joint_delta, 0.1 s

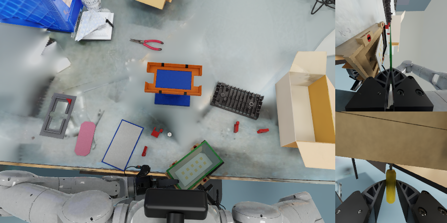R joints -78 -37 -28 -97 -2 -33 -67, 118 -76 -67, 73 65 -22, 68 -72 13, 22. L joints 53 -18 25 -126 -113 -4 -33, 112 -15 93, 17 -98 -11, 8 -10 99, 3. Camera 99 18 1038, 31 2 -95, 5 -100 0

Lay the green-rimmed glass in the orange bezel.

R500500500500500500500478 L457538472467505535503497
